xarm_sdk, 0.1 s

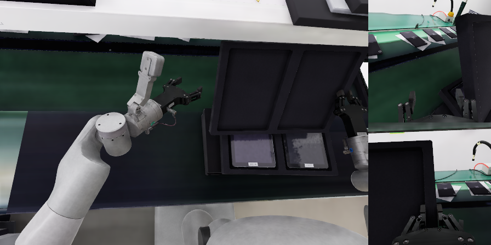R 415 -370 266, 100 0 3, 0 -100 0, 19. L 446 120 257, 66 -70 -29, -61 -72 35, 69. Camera 157 198 753, 33 -12 -94, -5 -99 11
right.set_servo_cartesian([415.0, -369.7, 265.8, 2.2, -88.5, 177.8])
right.set_gripper_position(233)
left.set_servo_cartesian([446.4, 119.7, 256.5, 129.6, -63.2, 7.0])
left.set_gripper_position(835)

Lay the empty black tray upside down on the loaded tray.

right.set_servo_cartesian([396.9, -382.7, 268.1, 0.1, -84.4, 179.3])
right.set_gripper_position(0)
left.set_servo_cartesian([442.5, 118.0, 254.7, 121.2, -61.7, 6.9])
left.set_gripper_position(844)
